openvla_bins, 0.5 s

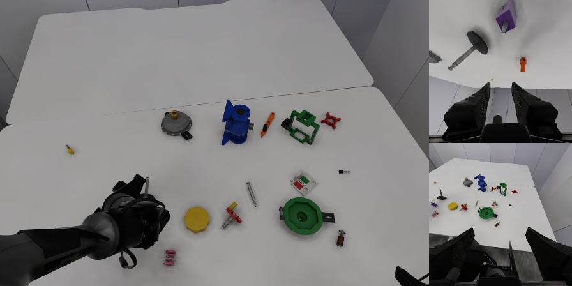R 328 182 444, -19 -30 94, 96 -23 12, 100. L -222 128 647, -51 3 86, -54 77 -34, 40. Camera 688, 0 -60 -80

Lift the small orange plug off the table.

128 128 128 128 128 128 255 116 147 130 114 121 140 102
